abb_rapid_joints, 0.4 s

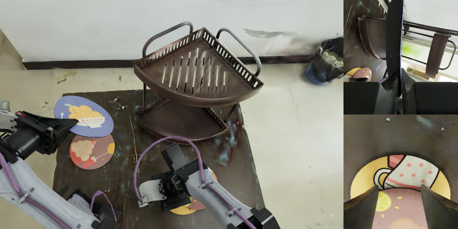R joints 49 94 50 -42 -21 -78, 150 -11 21, -24 28 -93, 78 62 -1, 61. L joints 74 52 69 -86 60 -18, 174 284 315, 88 -7 -47, 46 -13 88, 3. Camera 8 -2 895, 43 9 -90, 33 -94 6
T_ROB_R: MoveAbsJ [49.1,94.3,50.0,-42.3,-21.4,-78.3], vmax, fine, tool0;
T_ROB_R: g_MoveTo 61.4;
T_ROB_L: MoveAbsJ [74.1,52.3,68.8,-85.7,60.1,-18.3], vmax, fine, tool0;
T_ROB_L: g_MoveTo 3.2;

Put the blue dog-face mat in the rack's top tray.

T_ROB_R: MoveAbsJ [42.0,93.8,50.3,-42.8,-21.4,-78.1], vmax, fine, tool0;
T_ROB_R: g_MoveTo 61.5;
T_ROB_L: MoveAbsJ [58.7,48.9,79.9,-78.5,49.7,-46.5], vmax, fine, tool0;
T_ROB_L: g_MoveTo 0.0;
